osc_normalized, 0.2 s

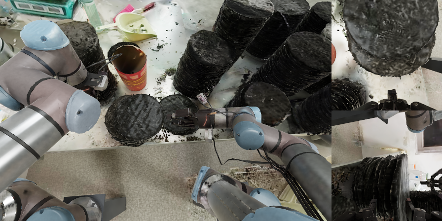R 334 -62 141, 18 92 -35, 7 34 94, 51. L 391 226 198, 0 0 -100, -98 21 0, 0. Camera 82 2 749, 43 -7 -90, -8 -100 4

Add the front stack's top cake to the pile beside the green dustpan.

[0.002, 0.006, -0.001, -0.004, 0.001, 0.001, -0.17, 0.000, 0.000, 0.000, 0.000, 0.000, 0.000, 1.00]
